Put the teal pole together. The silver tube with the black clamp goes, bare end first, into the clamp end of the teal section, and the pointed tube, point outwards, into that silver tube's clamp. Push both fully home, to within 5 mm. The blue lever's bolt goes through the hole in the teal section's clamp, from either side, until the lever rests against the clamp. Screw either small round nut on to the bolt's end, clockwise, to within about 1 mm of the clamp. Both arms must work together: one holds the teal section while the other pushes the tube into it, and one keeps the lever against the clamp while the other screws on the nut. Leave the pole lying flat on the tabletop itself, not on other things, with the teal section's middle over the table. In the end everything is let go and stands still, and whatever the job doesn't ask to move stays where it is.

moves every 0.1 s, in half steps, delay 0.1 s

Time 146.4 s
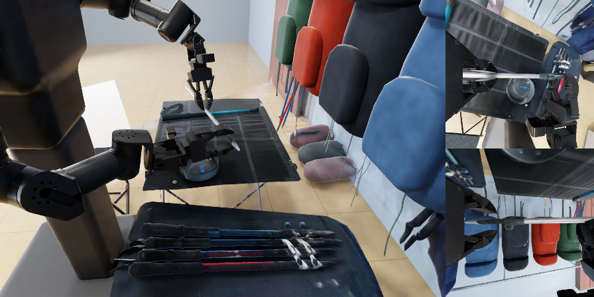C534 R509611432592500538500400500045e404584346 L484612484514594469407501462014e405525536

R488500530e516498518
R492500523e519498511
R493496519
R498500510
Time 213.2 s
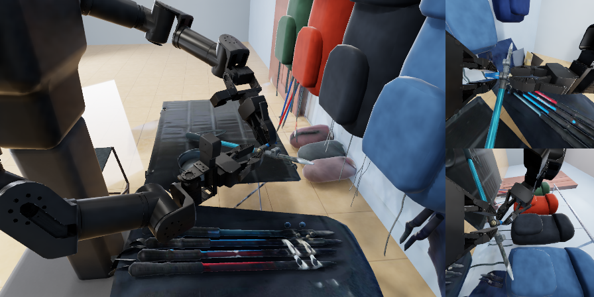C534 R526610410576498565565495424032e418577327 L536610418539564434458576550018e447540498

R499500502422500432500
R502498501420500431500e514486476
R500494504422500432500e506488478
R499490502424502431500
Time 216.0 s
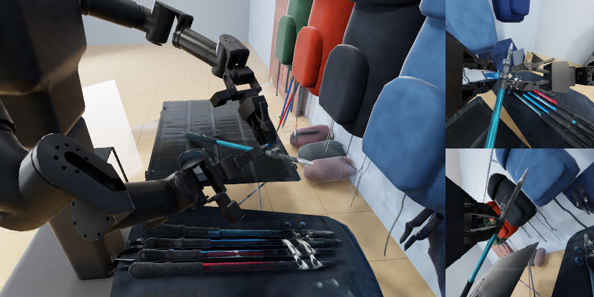C534 R527610410576499566458576550019e440559315 L536610418539564434458576550018e447540498

R501500503500500500486e514492504
R500500504501498498487
R498500504501500498487
R499500502500500500487
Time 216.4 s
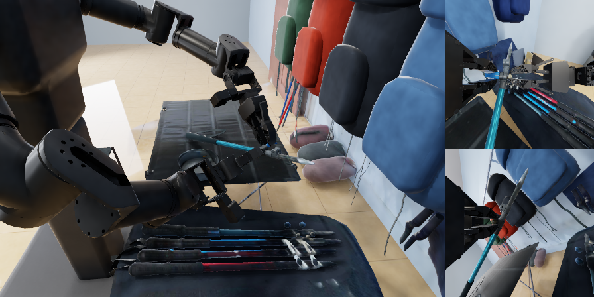C534 R527610410575498566458576550013e441558316 L537610418539564434458576550018e447540498

hold
hold
hold
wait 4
R499498502513500510490
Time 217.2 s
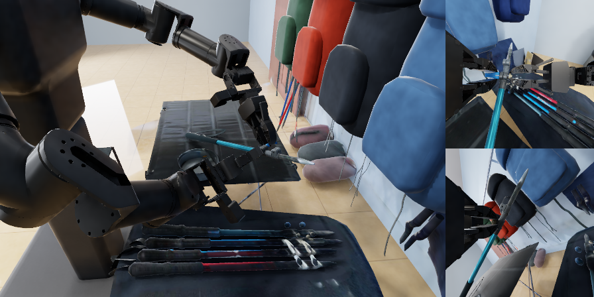C534 R527610410576498566458576550013e441558316 L537610418539564434458576550018e447540498

R499496502525500521490
R500498500536500531490
R504498500546500539490e498510514
R508500502563500554490e492522523
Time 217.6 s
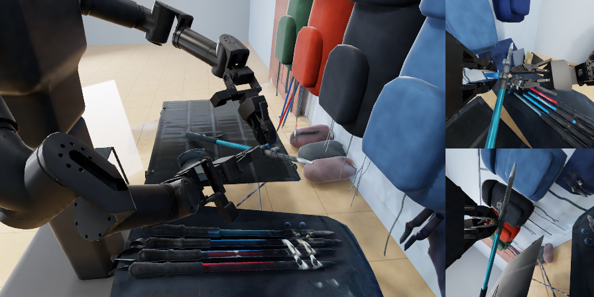C534 R526609411575498566448560561013e440559316 L537610418539564434458576550018e447540498

R506500501576498565490
R504500497580500569490 L497500496
R502500496580500569490 L497500496
R500496500582500570490 L497500496
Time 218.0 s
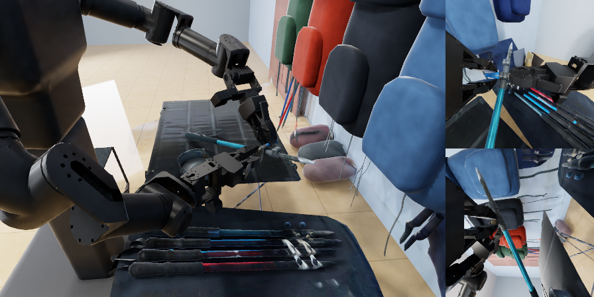C534 R528610410575499566435483574013e436565320 L537610418539564434458576550018e447540498

R498494504582500570490
R496494503582498570490
R497494501582498570490
R498494499582498570490
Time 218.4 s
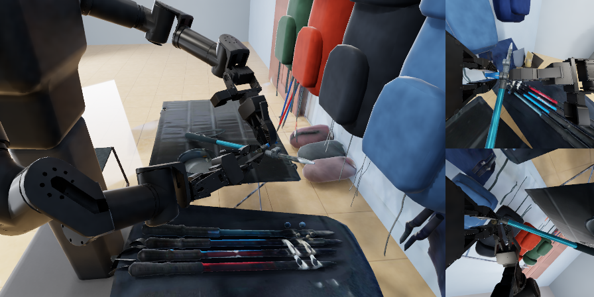C534 R528610410575499566463416541013e430568318 L537610418539564434458576550018e447540498

R498496499582498570490
R502498501580500569490e480516508
R503500499580500569490e481520517
R502502496582500570490
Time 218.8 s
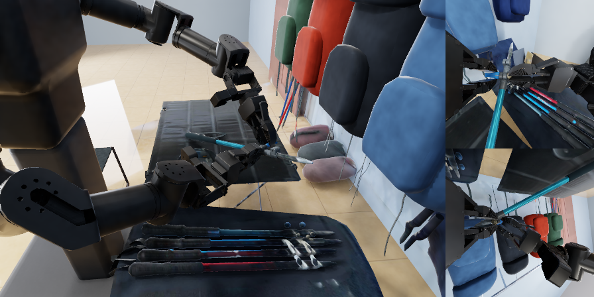C534 R527609411575498566514403481013e427570318 L537610418539564434458576550018e447540498

R501504494579500571490
R501506494579498571490
R500504496580498569490
R504504497580500569490
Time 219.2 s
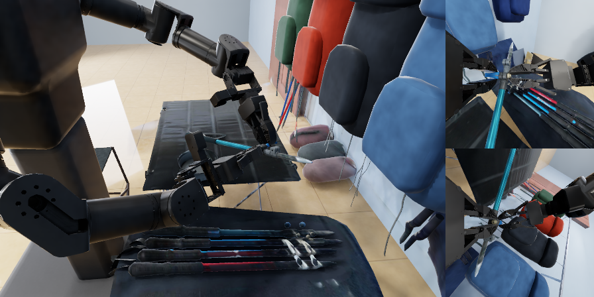C534 R527610411575499566557450435013e423574323 L536610418539564434458576550018e447540498

R505504503581500572490
R502502501579500571490e458524529
R496498500580500569490e453522520
R495496497582500570490 L497500496
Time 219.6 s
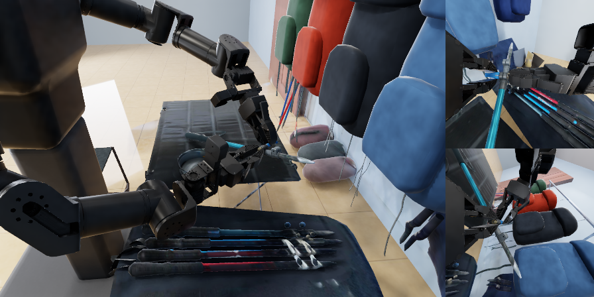C534 R527610411575499566563529428013e417578329 L537610418539564434458576550018e447540498

R496496498582500570490
R496494498582500570490
R498494499583498568490
R499494497581498567490
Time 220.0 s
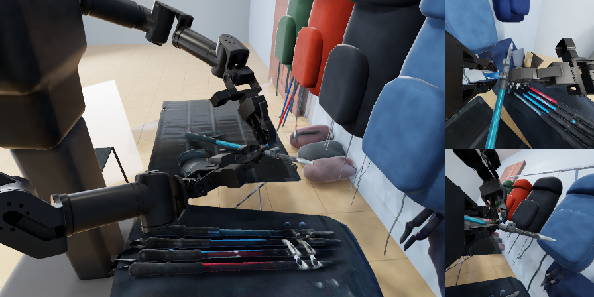C534 R527610411575499566529590467013e411580331 L536610418539564434458576550018e447541498

R501496498580500569490
R504496500580500569490
R506498501580500569490
R509500500582500570490
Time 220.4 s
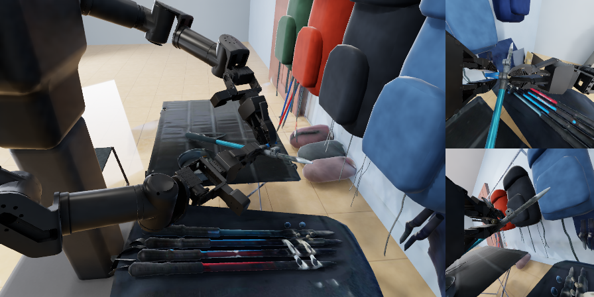C534 R527609412575499566478594527013e409582335 L537610418539564434458576550018e447541498

R505500498582500570490
R502500496582500570490
R500500496582500570490e481506531 L497500496
R502502496546500539490e490502513
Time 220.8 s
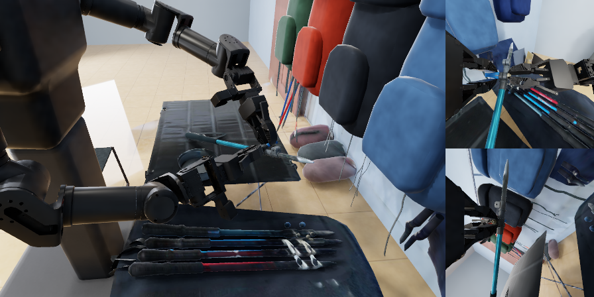C534 R527609412575498566442548566013e407583342 L537610418539564434458576550018e447540498

R500500500509500509490
hold
hold
hold
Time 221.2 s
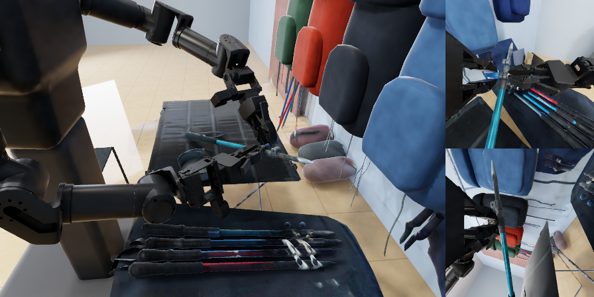C534 R527609411575498566436523573013e406584344 L537610418539564434458576550018e447541498

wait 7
R500500500500500500520
R500500500500500500520
R500500500500500500517
R501500498500500500508 L503498504
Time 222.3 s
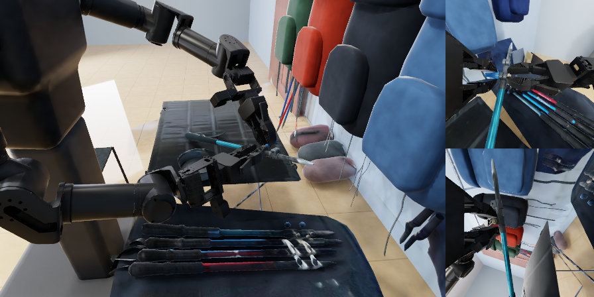C534 R527609411575498566436523574027e406584344 L536610417538564434459576550018e447541498

L504498506
L504498506
L506500507
L506500507
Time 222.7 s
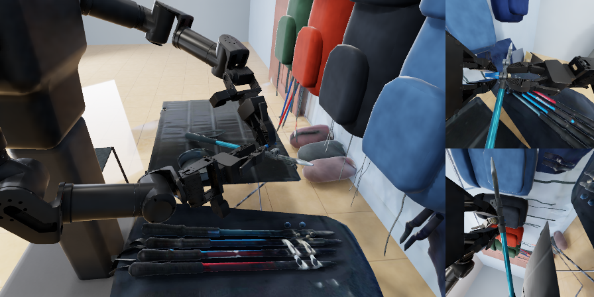C534 R527608411575498566436523574032e406584344 L536610417538564434459576550018e447541498

R495506496490500493500 L506500507
R493510492481500484500 L506500507
R494510495453500460500 L506500507
R496508498427500439500 L506500507
R498502499420500431500 L506498507
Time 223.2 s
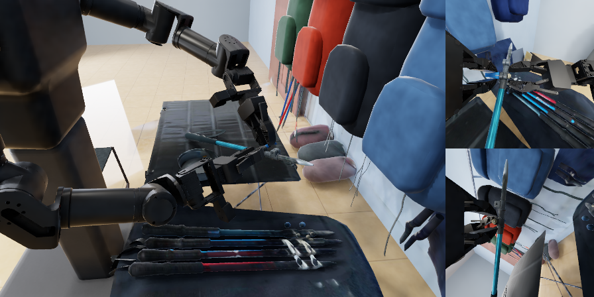C534 R527609410576498565446555564032e407583340 L536610417538564434459576550018e447541498

R499498502421500429500e517486450 L504498506
R498496504422500432500e514488456 L503500504
R495496506420500431500 L503500504
R494496508422500430500
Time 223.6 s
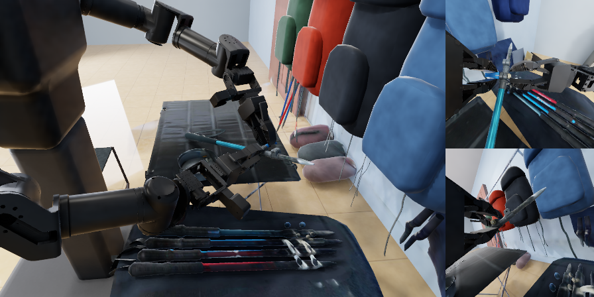C534 R527610409576499565489598514032e410581331 L536610418538564434458576550017e447541498

R495498506422500430500
R496498505422500432500
R497498505422500432500
R498504504422500432500
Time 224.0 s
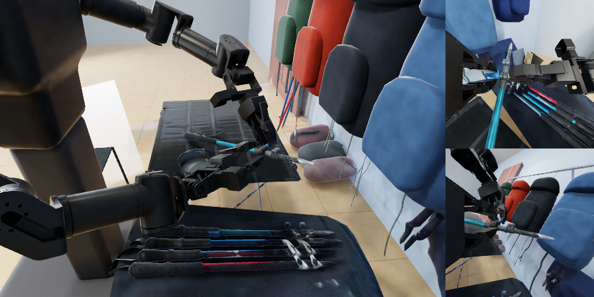C534 R527609410575498566539582458032e412580329 L536610418539564434458576550017e447541498

R497508501422502432500
R498508499420502431500e514496502
R498508499419502433500e518494500
R502506496423504433500
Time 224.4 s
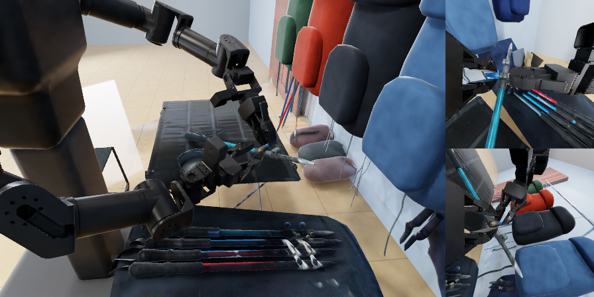C534 R526609411575498566566515426032e416578328 L536610418539564434458576550017e447541498

R502504496422502432500
R499506497419502433500
R501502498420500431500
R498496504422498430500
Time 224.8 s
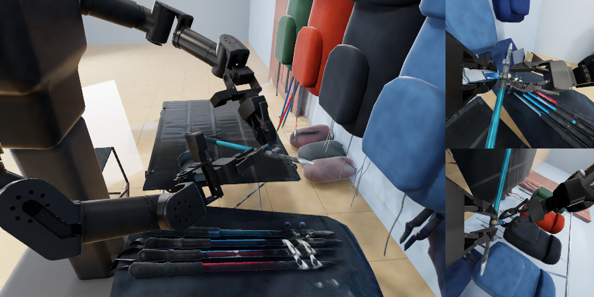C534 R527610410576499565555448435032e421576325 L537610418539564434458576550017e447541498

R499496502422500430500e503490479
R496496503422502432500e496494485
R497496501423502433500
R495498502422500430500
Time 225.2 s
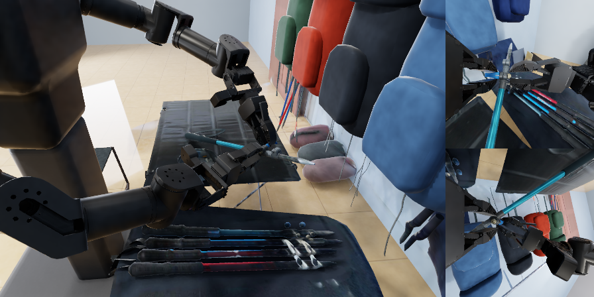C534 R527610410576499566513402483032e423573320 L537610418539564434458576550017e447541498

R496498503422500430500
R496502505422502432500
R496502503422502432500
R496506500421502434500
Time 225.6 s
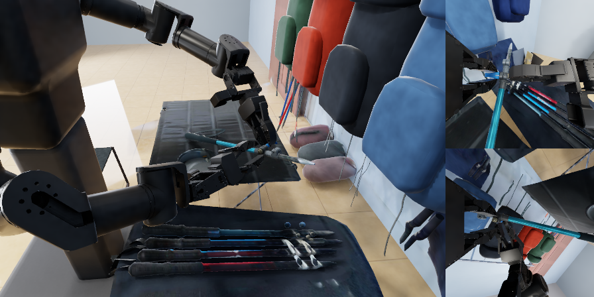C534 R527608410575497566457422546032e426571319 L537610418539564434458576550017e447541498

R498508499419502433500
R499508497420502431500
R502508496420500431500
R503508495420502431500
